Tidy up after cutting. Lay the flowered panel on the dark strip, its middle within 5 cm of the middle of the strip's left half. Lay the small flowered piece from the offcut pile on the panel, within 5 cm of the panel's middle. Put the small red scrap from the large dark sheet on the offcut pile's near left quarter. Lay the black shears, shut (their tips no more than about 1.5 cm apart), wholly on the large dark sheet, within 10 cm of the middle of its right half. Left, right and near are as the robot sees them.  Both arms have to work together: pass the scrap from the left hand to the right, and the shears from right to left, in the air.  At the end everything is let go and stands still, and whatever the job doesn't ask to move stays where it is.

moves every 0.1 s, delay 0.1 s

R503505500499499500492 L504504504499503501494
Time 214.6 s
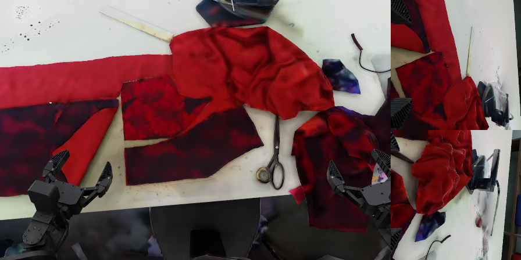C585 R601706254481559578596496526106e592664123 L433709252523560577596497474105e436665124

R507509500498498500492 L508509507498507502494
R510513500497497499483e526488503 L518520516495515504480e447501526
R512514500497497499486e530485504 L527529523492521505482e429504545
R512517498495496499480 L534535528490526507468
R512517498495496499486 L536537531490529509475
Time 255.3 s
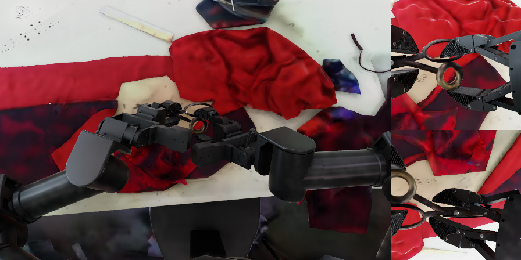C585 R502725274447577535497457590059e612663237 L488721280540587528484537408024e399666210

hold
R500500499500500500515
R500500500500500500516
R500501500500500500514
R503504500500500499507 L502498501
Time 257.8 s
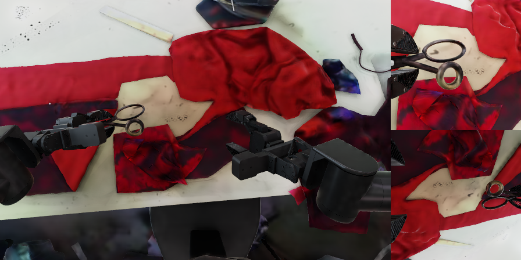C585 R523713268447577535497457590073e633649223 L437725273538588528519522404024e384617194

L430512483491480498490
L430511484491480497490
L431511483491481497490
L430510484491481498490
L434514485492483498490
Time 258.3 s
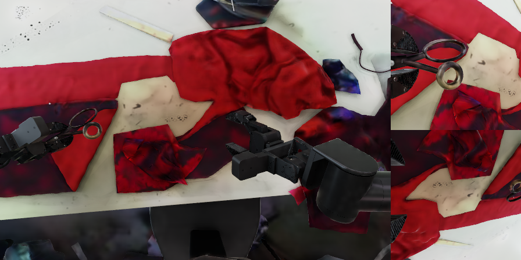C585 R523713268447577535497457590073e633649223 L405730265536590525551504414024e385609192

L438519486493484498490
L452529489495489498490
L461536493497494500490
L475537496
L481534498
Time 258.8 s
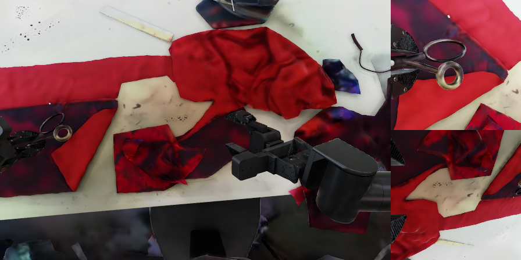C585 R523713268447577535497457590073e633649223 L381743261534591524566495425024e383621192

L489524500
L494517499
L496511500
L497510498
L497506497499500500517
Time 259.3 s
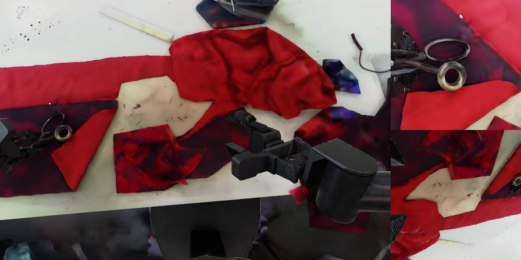C585 R523713268447577535497457590073e632649223 L378753261534591524566495425023e383633192

L497502497499500500517
L496500498500499500515
L497501497500499501506
L496502496
L498502494
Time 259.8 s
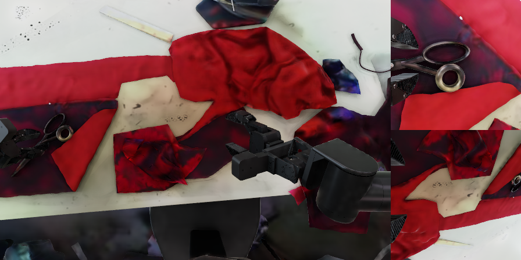C585 R523713268447577535497457590073e632649223 L378753262533591525567496426038e383634192

L498502496
L498501498
hold
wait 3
L499493499
L499485499
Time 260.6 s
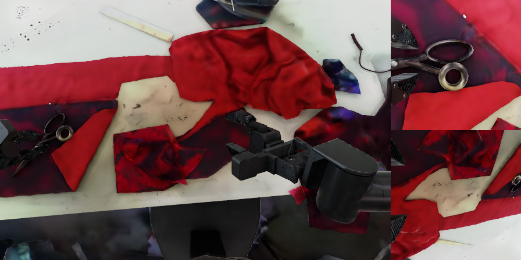C585 R523713268447577535497457590073e632649223 L377753261533591524567496426038e383632192

L497468498
L497456496
L493449495
L494451493
L496465494
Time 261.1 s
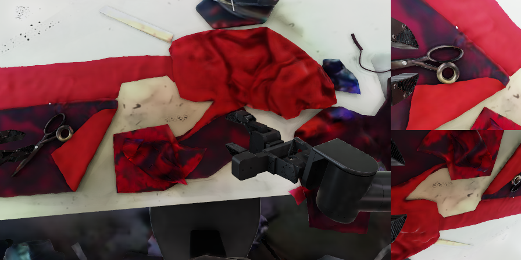C585 R523713268447577535497457590073e632649223 L375734260533591525567496426038e384615193

L498478497
L502491498
L501496500
hold
hold
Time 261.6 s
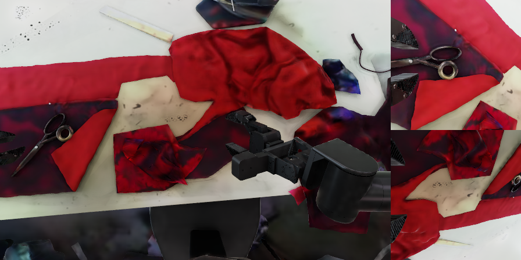C585 R523713268447577535497457590073e632649223 L374726258533591524567496426038e386607193

hold
hold
hold
hold
hold
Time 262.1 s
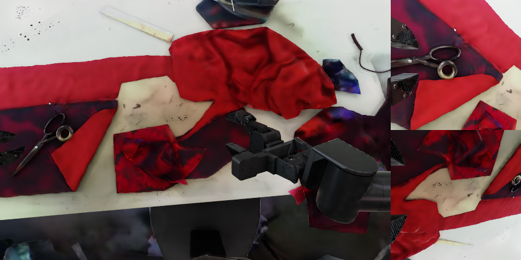C585 R523713268447577535497457590073e632649223 L374726258533591524567496426038e386607193

hold
hold
hold
hold
hold
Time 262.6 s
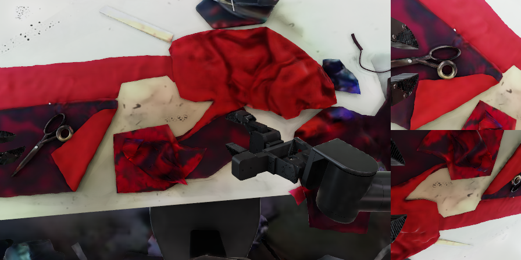C585 R523713268447577535497457590073e632649223 L374726258533591524567496426038e386607193

done
